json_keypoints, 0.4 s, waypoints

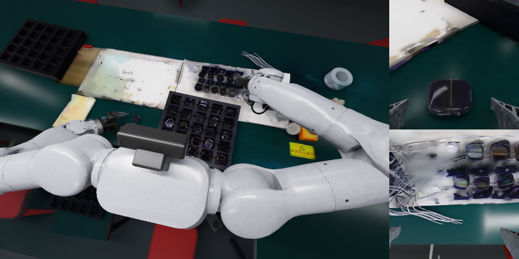R 465 -250 249, 59 -3 -81, 5 100 0, 82. L 245 347 37, 59 -57 -57, -69 -72 0, 70. Camera 27 -74 864, 27 5 -96, 20 -98 0
{"right": {"points": [394.7, -246.7, 345.8, 463.0, -301.0, 248.8, 467.9, -198.9, 249.0]}, "left": {"points": [174.7, 415.1, 105.4, 214.2, 314.3, 36.8, 276.8, 379.5, 36.5]}}

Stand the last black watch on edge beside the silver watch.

{"right": {"points": [394.8, -246.8, 345.5, 463.0, -301.3, 248.5, 467.9, -198.8, 248.7]}, "left": {"points": [184.9, 402.5, 81.3, 229.6, 306.1, 12.6, 283.9, 364.7, 12.3]}}
